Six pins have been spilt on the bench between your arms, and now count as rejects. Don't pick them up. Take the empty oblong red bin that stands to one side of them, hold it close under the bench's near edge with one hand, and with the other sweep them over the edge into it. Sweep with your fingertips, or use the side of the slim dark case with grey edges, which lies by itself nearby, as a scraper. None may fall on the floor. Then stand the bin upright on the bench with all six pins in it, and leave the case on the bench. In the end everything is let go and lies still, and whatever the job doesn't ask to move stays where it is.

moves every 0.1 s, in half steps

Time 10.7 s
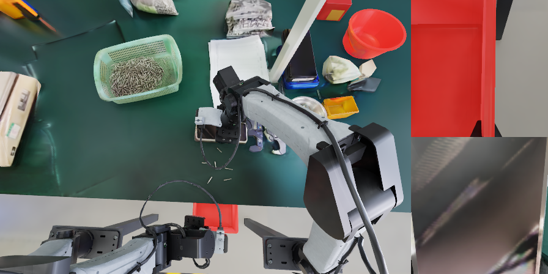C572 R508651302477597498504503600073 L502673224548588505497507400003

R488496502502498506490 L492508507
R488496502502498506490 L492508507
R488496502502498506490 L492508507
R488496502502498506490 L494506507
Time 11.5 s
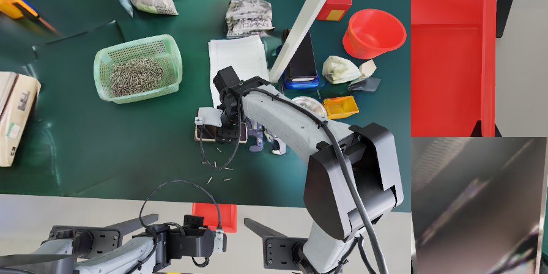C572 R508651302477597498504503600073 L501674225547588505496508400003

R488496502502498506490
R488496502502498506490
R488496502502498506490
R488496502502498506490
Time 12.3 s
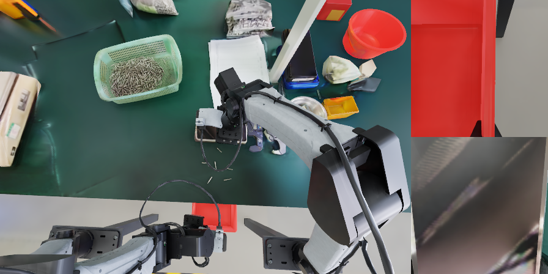C572 R508651301475597500504501600074 L501674225547588506497508400003

R488488438496494508500
R490486431
R485484431
R482484428
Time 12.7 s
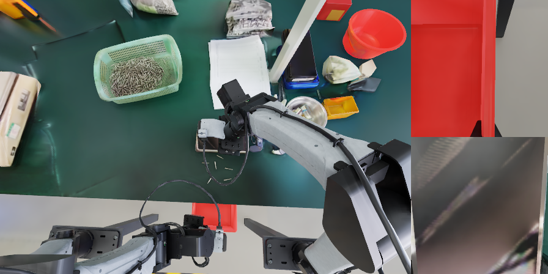C572 R509652291473596498502503600073 L501674225547588506497508400003

R483480430
R483480432
R480482435
R479484437505502502500
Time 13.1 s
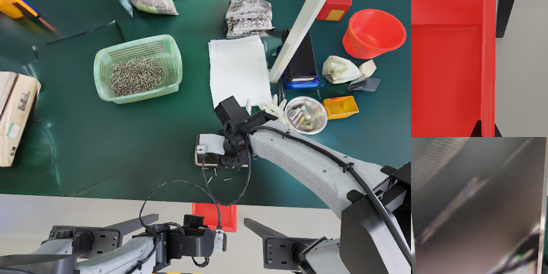C572 R508652280473596496501504600073 L501674225547588506497508400003

R479488437505504502500
R481490437
R485490437
R487490437
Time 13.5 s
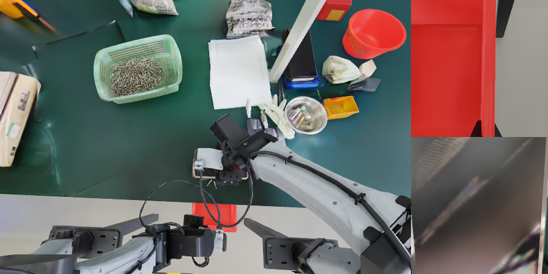C572 R507652272472596498501503600073 L501674225547588506497508400003

R489490436
R486492435
R486496435
R491490435
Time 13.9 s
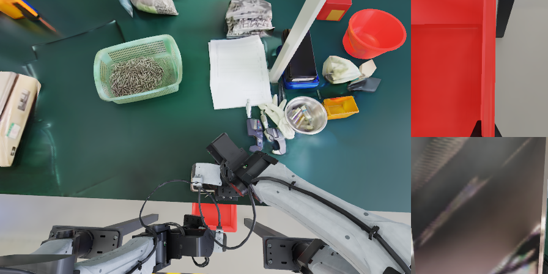C572 R506652260472596498501502600073 L501674225547588506497508400003

R493488453
R493488458
R491490463
R491490463
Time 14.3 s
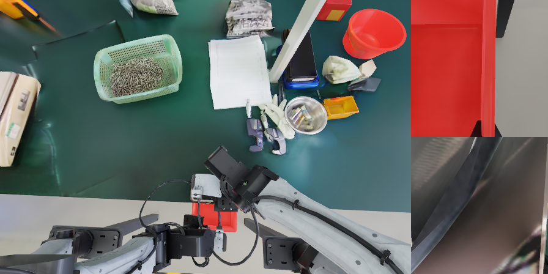C572 R506653254474596498501502600073 L501674225547588506497508400003

R492486467
R491484471
R490486474
R489486476
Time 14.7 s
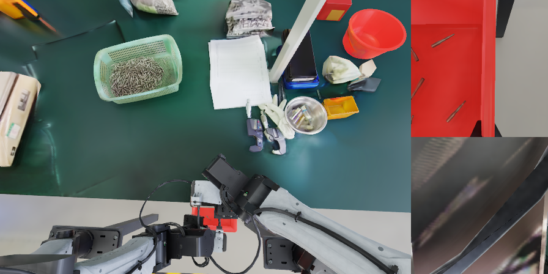C572 R506653250474597498502503600073 L501674225547588506497508400003

R489490481
R489488481
R488490479
R488490479
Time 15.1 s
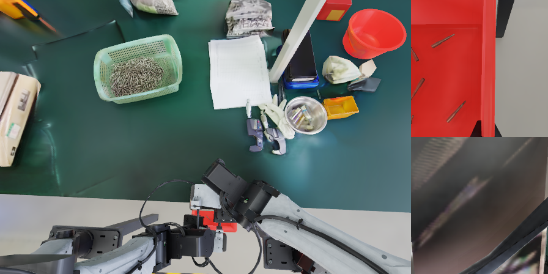C572 R506653247474597499502502600073 L501674225547588506497508400003

R490490485
R491488488
R492488490
R492486490
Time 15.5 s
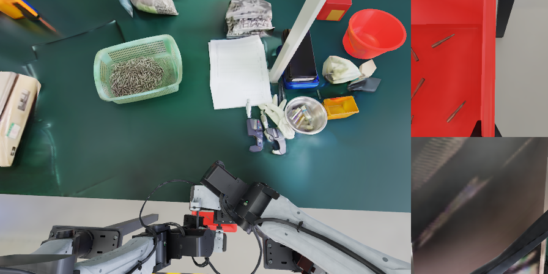C572 R506653247474597499503502600073 L501674225547588506497508400003

R500500500500500500500
R500500500
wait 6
R501492508500500500490 L500500494
R501484515 L500500487
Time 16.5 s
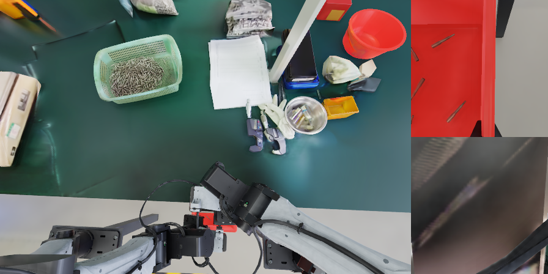C572 R506653246474597499503502600073 L501674225547588506497508400003

R509466529 L499500475
R515448548 L497500458
R543442559506498504490 L497488458
R560436565510496511490 L496476467
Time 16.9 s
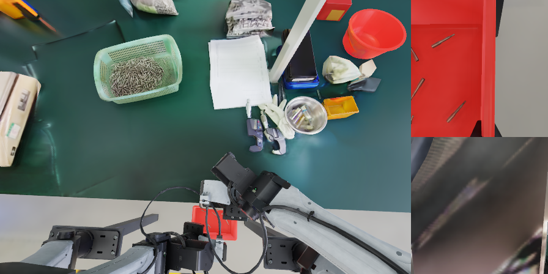C572 R515651249481598493507508599073 L500675219546589505494508400003

R580436562514494516490 L494442485499494498499
R590442554515490518490 L500402494500494494499
R603458537514486514490 L506366498501494487499
R607470524510482511490 L508352499501496485499
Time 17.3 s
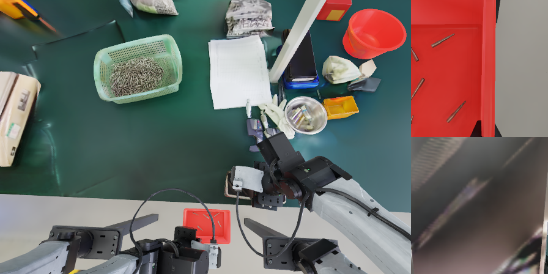C572 R535646256477597496512507599073 L493664218540591506496508400003

R605476519512480510490 L510346503500498483499
R604480517514478510490 L511342507499498481499
R593488515514478508490 L505360530499498481499
R582494514515478507490 L499378549500500483499
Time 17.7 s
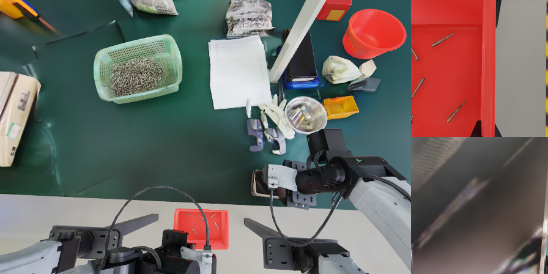C572 R552646256476597496512508599073 L490646219542591506497508400003

R550506514513478506490 L494412581501500485499
R525518510510480505490 L491436597499506485499
R506520511508484505490 L491456619503506486499
R501516515508490505490 L488464647513500489499
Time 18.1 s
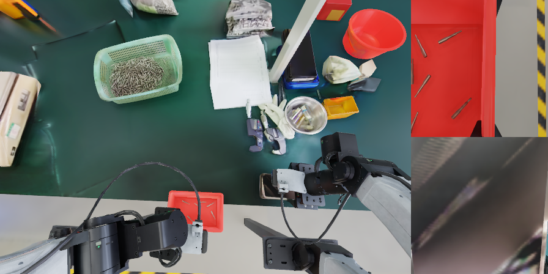C572 R559650256475597495505506600073 L487640230544590497496499400003

R499510515508494505490 L486472652518498491499
R497508516508498504490 L491476619512512491499
R497500516508498504490 L496492581505516492499
R497498516508498504490 L502498552503518490499
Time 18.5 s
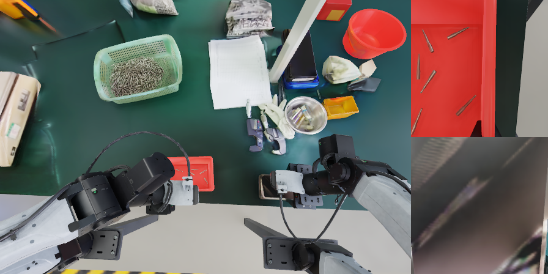C572 R559653256475597496503505600073 L481640255544590507504506400003

R497496516506498504490 L513504523503518490499
R499494513506498504490 L517508511501514491499
R499494513506498504490 L513510501500510494499
R497494514506498504490 L506512498498506494499
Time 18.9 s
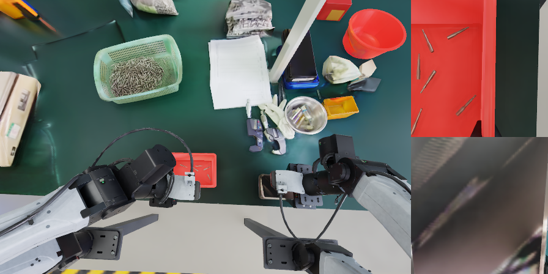C572 R559653256474597496503505600073 L483642258547588507499508400003

R497494514506500504490 L500508496497504497499
R498494511505500502490 L498506494
R499494509 L497504492
R499494509 L497504492
R499494509 L498504494
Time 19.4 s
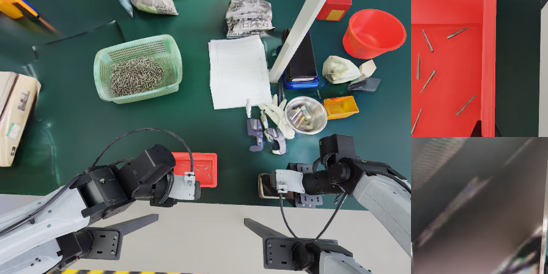C572 R559653256473596497503504600073 L483643258548588507499508400003

R499494509 L498504494
R500494506 L497504492
R500496506 L497504492
R500496506 L497504492
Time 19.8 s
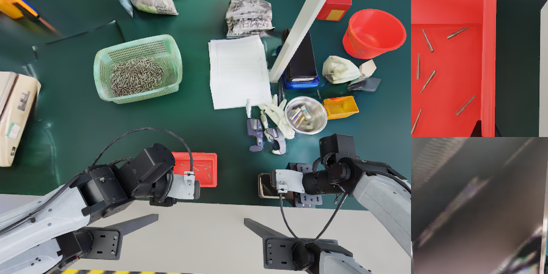C572 R558653257473596497503504600073 L483643258548587506499508400003

R502496506 L498504494
R502496506 L498504494
R501496504 L500502494
R503498503 L498502494
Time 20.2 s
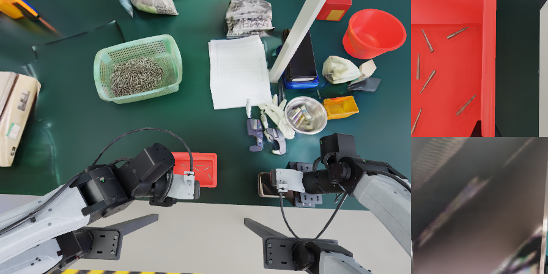C572 R558652257472596498503503600073 L483643258548587506498508400003

L498502494
L499502496
L499502496
L499502496
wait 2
R502500499500500500527 L499502498500500500538
R502500499500500500527 L499502498500500500538
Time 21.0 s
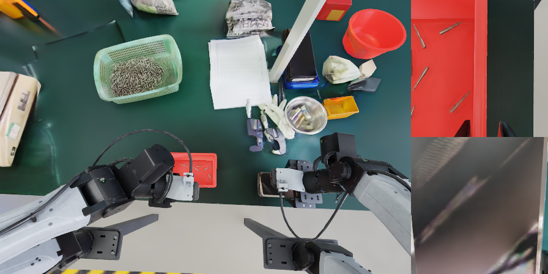C572 R558652258472596498503503600083 L483644257548588504498506400018

R502500499500500500516 L502496506504500499522
R500502496 L509488514508498497500
R500502496 L507488514508498497500
R500502496 L507488514506498498500
R500494496 L507478514506498498500
R499486496 L507470514506498498500
R499464498 L507446512505498496500
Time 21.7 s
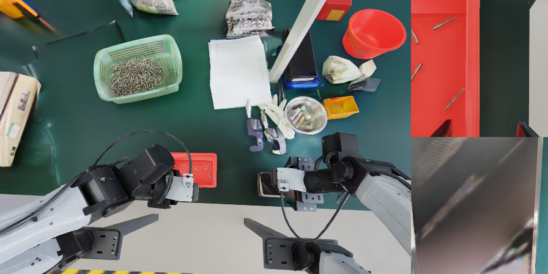C572 R559650258472596499503502600098 L482644256546589502497504400040

R500446500 L507426512507498495500
R500426504 L505400513508498493513
R500418504 L499386515509498490513
R500408506 L489380517509498490527
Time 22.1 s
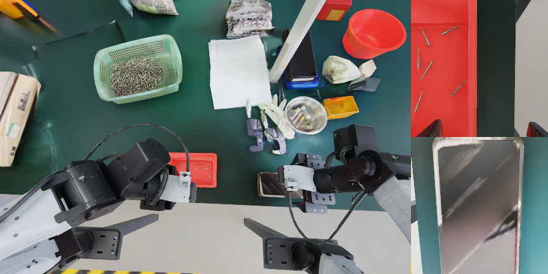C572 R559638257472596498503503600098 L480632255545590501497503400058

R500404506 L481378518509498490521
R500406506 L478382517507500491528
R500412506 L478386515507500491519
R500434504 L485408512507502489516
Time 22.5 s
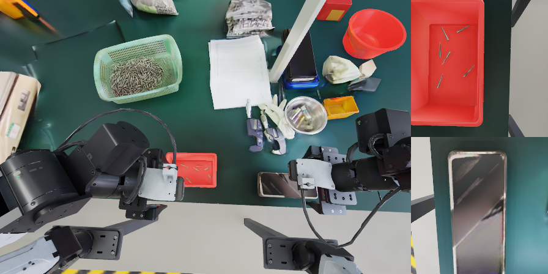C572 R559622258473596499503502600098 L475616257544590503498504400093

R501454504 L491428510507502489508
R500478500 L495452504505502492500
R499490498 L499468503504500492500
R499498496 L501474502504500492500
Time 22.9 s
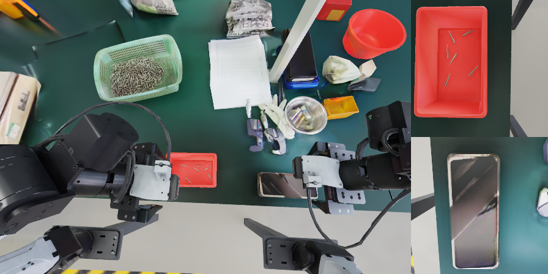C572 R559617259473596500503501600098 L475611257546589503497505400098

R499498496 L501476502504500492500
L499476503504500492500
L499476503504500492500
L501478502502500495500
L501488502
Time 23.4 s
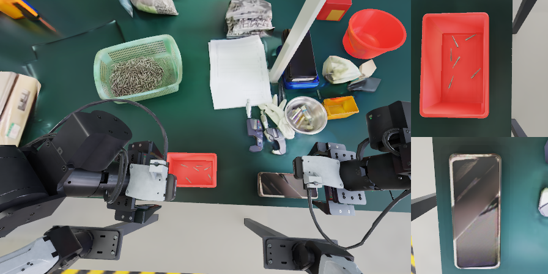C572 R559617258473596500503501600098 L475608257548588505497507400098

L501496502
hold
hold
hold
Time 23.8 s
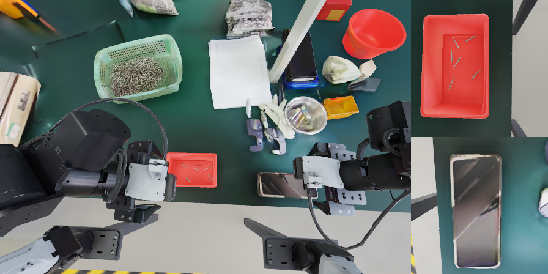C572 R559617258473596499503501600098 L475608257548587505497507400098

hold
hold
hold
hold
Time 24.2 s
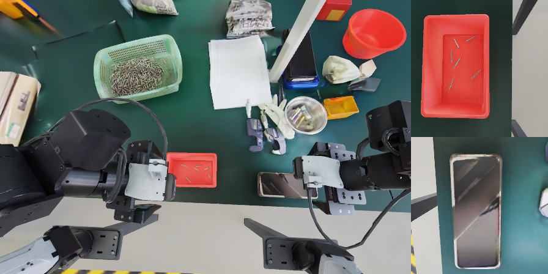C572 R559617258473596499503502600098 L475608258548587505497507400098

hold
hold
hold
hold
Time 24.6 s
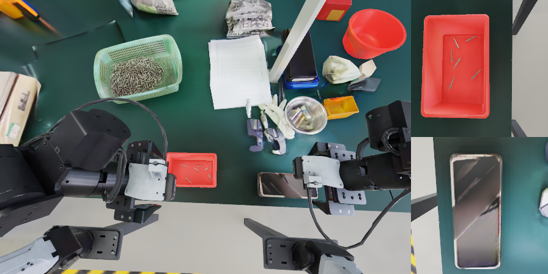C572 R559617258473596499503502600098 L475608258548587505497507400098

done
